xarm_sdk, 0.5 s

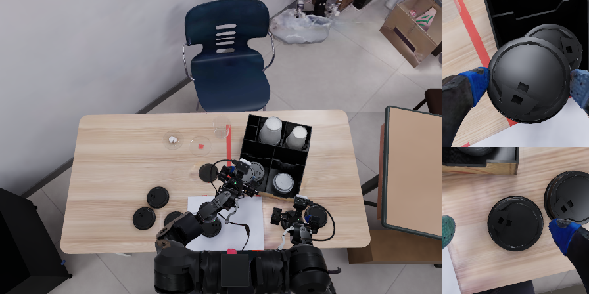R 206 -225 82, 48 -11 -87, -22 -98 0, 94. L 352 -42 134, 64 -34 -69, -47 -88 -1, 75. Camera -20 46 1293, 38 0 -92, -1 -100 0
right.set_servo_cartesian([206.3, -225.0, 82.0, -179.9, -29.3, -12.8])
right.set_gripper_position(845)
left.set_servo_cartesian([351.7, -42.2, 134.2, -179.4, -46.5, -28.5])
left.set_gripper_position(672)

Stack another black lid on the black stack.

right.set_servo_cartesian([206.2, -225.2, 81.9, -180.0, -29.3, -12.7])
right.set_gripper_position(850)
left.set_servo_cartesian([351.7, -46.4, 136.0, -179.6, -47.1, -29.2])
left.set_gripper_position(563)
